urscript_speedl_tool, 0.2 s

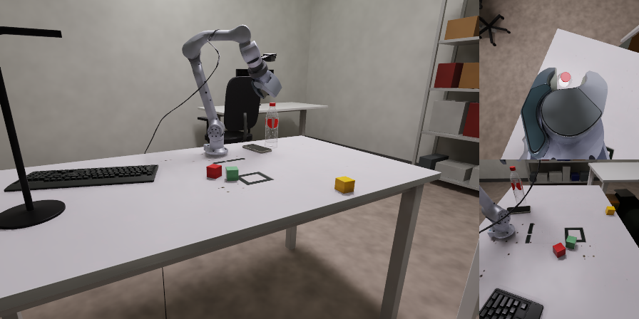R 141 61 1334, 39 74 55, 77 7 -64, 62. Camera 334, 0 28 96, 100 0 0

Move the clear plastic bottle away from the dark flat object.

speedl(in_tool([-0.053, 0.035, 0.147, 0.00, 0.00, 0.00]), a=5)
rq_move(100)
